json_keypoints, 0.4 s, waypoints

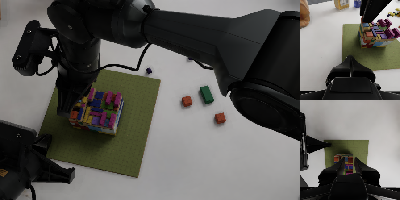R 330 51 72, 5 18 -98, 88 -47 -4, 27. L 271 132 13, 62 -40 -68, -54 -84 0, 0. Camera 8 -3 688, 39 -9 -92, -27 -96 -2
{"right": {"points": [323.9, 29.1, 190.2, 309.1, 61.7, 73.3, 350.8, 39.5, 71.4]}, "left": {"points": [196.7, 179.8, 94.7, 265.7, 124.0, 13.3, 276.4, 140.8, 13.3]}}

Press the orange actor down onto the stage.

{"right": {"points": [322.8, 28.3, 198.8, 308.8, 60.5, 81.5, 351.3, 37.5, 80.1]}, "left": {"points": [195.1, 180.4, 93.4, 261.9, 125.8, 9.4, 272.6, 142.7, 9.4]}}
